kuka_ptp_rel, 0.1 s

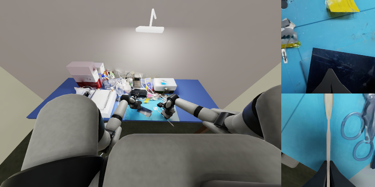R joints -21 28 -45 -85 32 73 -2, 429 -156 19, -2 1 -100, 59 -81 -2, 3. L joints -3 9 -12 -88 16 61 -17, 531 67 34, 31 -47 -82, -30 -87 39, 0. Torso joints 720. Base. Camera 62 61 698, 70 0 -72, 0 -100 0

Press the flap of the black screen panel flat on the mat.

R: PTP_REL {A1 -0.53, A2 0.32, A3 -0.83, A4 -0.42, A5 0.09, A6 0.84, A7 -0.37}
R: GRIP(0.0)
L: PTP_REL {A1 -0.04, A2 -0.07, A3 -0.02, A4 0.36, A5 -0.13, A6 -0.28, A7 -0.08}
